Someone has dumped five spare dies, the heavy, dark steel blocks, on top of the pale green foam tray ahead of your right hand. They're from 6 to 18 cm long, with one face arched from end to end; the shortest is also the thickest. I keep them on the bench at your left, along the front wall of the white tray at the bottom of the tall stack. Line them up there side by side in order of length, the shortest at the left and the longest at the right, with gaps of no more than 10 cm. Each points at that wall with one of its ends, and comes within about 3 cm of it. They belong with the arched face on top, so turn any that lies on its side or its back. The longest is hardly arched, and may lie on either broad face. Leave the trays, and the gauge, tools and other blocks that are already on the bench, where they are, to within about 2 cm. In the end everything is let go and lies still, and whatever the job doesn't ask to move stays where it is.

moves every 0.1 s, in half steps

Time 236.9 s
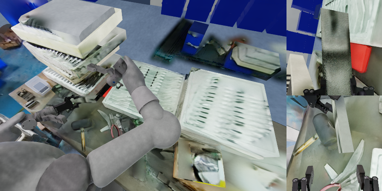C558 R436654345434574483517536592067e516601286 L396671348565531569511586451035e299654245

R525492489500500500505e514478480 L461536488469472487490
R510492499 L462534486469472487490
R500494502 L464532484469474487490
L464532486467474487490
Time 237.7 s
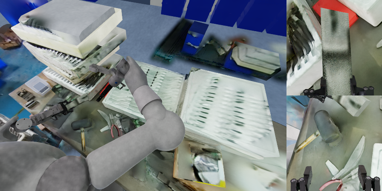C558 R438653345434574484518536592070e517597284 L379684345543553573552552432035e306658233

R498498500 L466528485469476487490
L466530485469474487490
L468528485468474485490e539520486
L470530485468476485490
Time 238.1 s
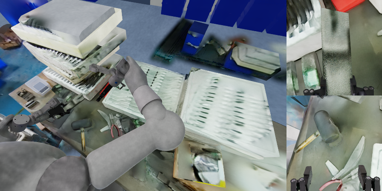C558 R438654345434574484518536592070e517597284 L371689343534566568570530436035e312662231

Re500482498 L473536489470476483490
Re500480498 L475544495468476485490
L487564507468476485490
L500578520472478485490
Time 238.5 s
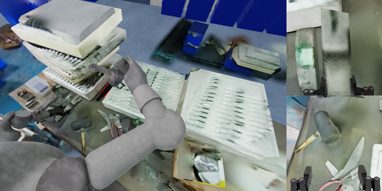C558 R438653345434574484517536592070e517595284 L365700345528576559584510447035e321666234

L508572517477482488490
L509560513481488490490
L513530505489496493490
L512512497
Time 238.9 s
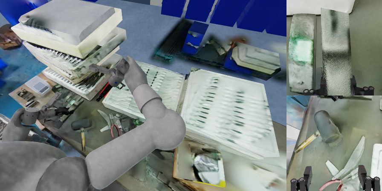C558 R438653345434574484518536592070e517595284 L364709348526580554589501455035e328669238

L512502495
L512504495
L511504493
L511504493
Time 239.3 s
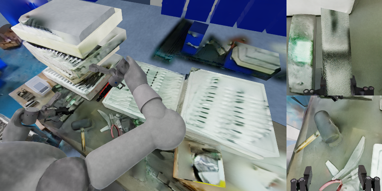C558 R438653345434574484518536592070e517594284 L365709348527580553589500455035e328669238

L510504495
L506502495
L504500498
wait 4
L505510508
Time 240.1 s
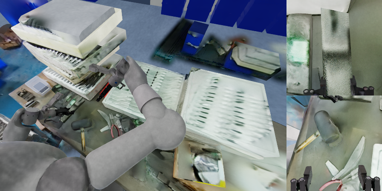C558 R438653345434574484518536592070e517594284 L366710347528581552589500454035e328669238

L508522515
L508532519
L506534519
L505528514
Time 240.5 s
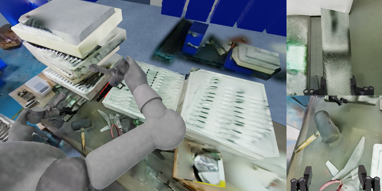C558 R438653345434574484518536592070e517594284 L367715350528580552589500454035e330670240

L503524510
L503520506
L500520504
L502512502500500500514
